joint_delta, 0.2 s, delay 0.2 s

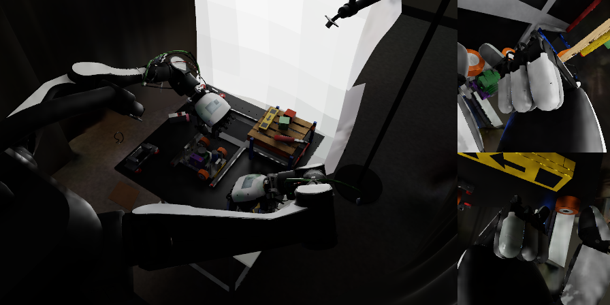R joints -42 -59 81 -95 80 3, 261 -219 24, -74 -8 -66, 5 -100 7, 47, tips 36 106 71, 37 35 78, 23 74 6, 39 72 -7, 54 70 -19. L joints 20 -95 122 104 -75 -7, 480 49 32, -51 3 -86, -6 -100 0, 14, tips 36 -93 72, 35 -53 74, 19 -74 13, 34 -73 -1, 49 -73 -14. Camera -164 -429 899, 55 34 -77, 53 -85 0

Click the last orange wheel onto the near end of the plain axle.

R472496499514490476497t500500500i500500500 L500500500500500500497t500500500i500500500l500500500
